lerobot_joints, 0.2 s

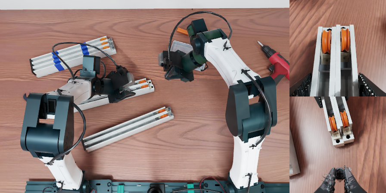R joints 15 125 100 -61 -40 -76, 391 -42 97, -11 64 -76, 99 6 -10, 11. L joints -6 111 56 -12 48 59, 367 98 44, 20 -74 -64, -97 -26 0, 42. Camera 21 10 900, 34 4 -94, 1 -100 -4
{"right_j1.pos": 15.2, "right_j2.pos": 125.0, "right_j3.pos": 99.8, "right_j4.pos": -61.5, "right_j5.pos": -40.3, "right_j6.pos": -75.6, "right_grip.pos": 11, "left_j1.pos": -6.2, "left_j2.pos": 111.4, "left_j3.pos": 56.4, "left_j4.pos": -12.3, "left_j5.pos": 47.5, "left_j6.pos": 59.5, "left_grip.pos": 43}

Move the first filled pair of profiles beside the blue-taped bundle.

{"right_j1.pos": 14.9, "right_j2.pos": 129.5, "right_j3.pos": 104.3, "right_j4.pos": -62.9, "right_j5.pos": -54.3, "right_j6.pos": -84.9, "right_grip.pos": 0, "left_j1.pos": -6.2, "left_j2.pos": 111.4, "left_j3.pos": 56.4, "left_j4.pos": -12.3, "left_j5.pos": 47.5, "left_j6.pos": 59.5, "left_grip.pos": 0}
